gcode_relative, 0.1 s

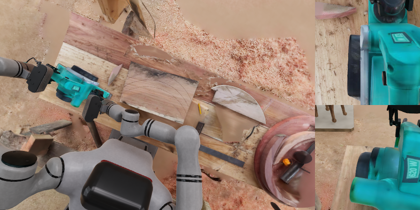R 170 258 84, -5 69 -73, 100 6 -1, 45. L 198 436 127, -1 -8 -100, -99 13 0, 34. Camera 322 -4 920, -8 -4 -100, 39 -92 0

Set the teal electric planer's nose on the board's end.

T1 G91 G1 X0.0 Y0.1 Z2.1 A0.0 B0.0 C0.0 S0.0
T2 G91 G1 X-0.2 Y-0.5 Z-0.1 A0.0 B0.0 C0.0 S0.0
